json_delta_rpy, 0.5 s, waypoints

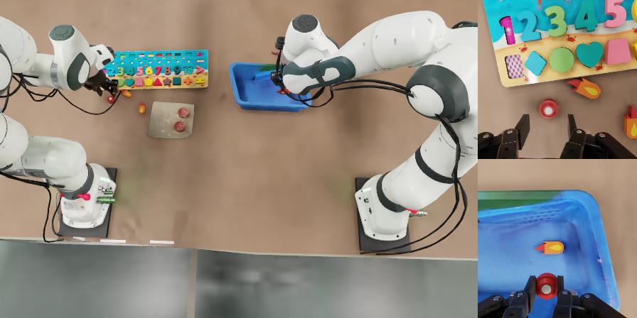R 379 -180 92, 0 0 -100, -1 -100 0, 29. L 351 501 57, 0 0 -100, -7 -100 0, 49. Camera -255 -27 1190, 30 1 -95, 4 -100 0

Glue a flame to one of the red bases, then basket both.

{"right": {"position": {"x": 1.7, "y": 3.7, "z": -37.1}, "rotation": {"roll": -0.1, "pitch": -0.1, "yaw": -0.1}, "grip": 0.00}, "left": {"position": {"x": 0.9, "y": 1.9, "z": -12.3}, "rotation": {"roll": 0.0, "pitch": 0.0, "yaw": 0.1}}}
